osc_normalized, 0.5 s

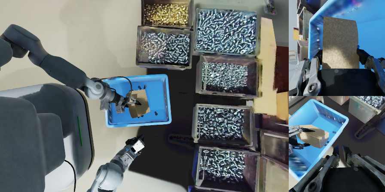R 362 -93 190, 48 28 -83, 53 -85 2, 13. L 352 83 79, 63 -38 -68, -75 -5 -66, 80. Camera 400 56 1058, 2 8 -100, 98 -18 0

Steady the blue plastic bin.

[-0.125, 0.333, -0.098, -0.029, 0.109, 0.138, 0.75, 0.186, 0.016, 0.078, -0.043, 0.563, -0.004, -0.49]
